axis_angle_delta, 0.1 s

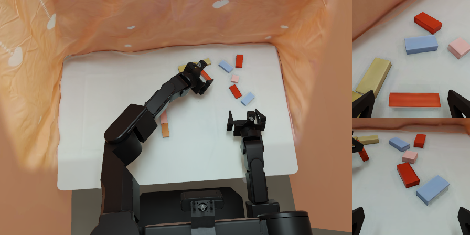R 437 -228 55, 93 0 -37, 0 -100 1, 99. L 618 -94 47, 50 -68 -53, -81 -58 -1, 79. Camera 79 51 1198, 30 -1 -95, -7 -100 -1

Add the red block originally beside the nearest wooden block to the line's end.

right position: -0.1 -0.1 -0.2
left position: 0.0 -0.2 -1.2; rotation: 0.76 0.65 0.03 0.3; gripper: 8.0
